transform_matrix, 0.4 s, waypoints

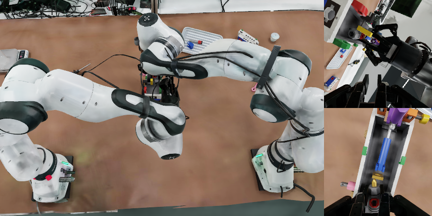R 372 26 243, 3 -3 -100, 18 -98 3, 26. L 288 -39 339, 99 -5 -13, 14 50 86, 22. Camera -271 20 1221, 43 -2 -90, -4 -100 0
right matrix: 0.984 0.178 0.027 0.372 0.179 -0.983 -0.027 0.026 0.022 0.031 -0.999 0.243; gripper: 0.026
left matrix: -0.023 0.135 0.991 0.288 0.867 0.495 -0.047 -0.039 -0.497 0.858 -0.129 0.339; gripper: 0.022

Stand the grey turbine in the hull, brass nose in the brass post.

right matrix: 1.000 0.002 0.010 0.367 0.002 -1.000 -0.004 0.025 0.010 0.004 -1.000 0.239; gripper: 0.000
left matrix: -0.017 0.130 0.991 0.288 0.868 0.494 -0.050 -0.039 -0.496 0.860 -0.122 0.340; gripper: 0.023
